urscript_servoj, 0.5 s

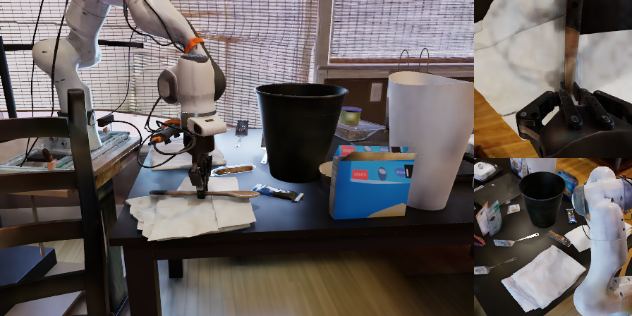R joints -15 39 -20 -107 21 144 -42, 535 -354 35, 2 -1 -100, 7 100 -1, 19. Camera 743 -1223 430, -13 94 -32, 99 13 0
servoj([-0.2545, 0.6826, -0.3451, -1.8590, 0.3617, 2.5070, -0.7376])
rq_move(201)

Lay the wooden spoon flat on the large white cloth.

servoj([-0.2054, 0.5515, -0.3984, -1.9349, 0.3125, 2.4362, -0.7077])
rq_move(255)
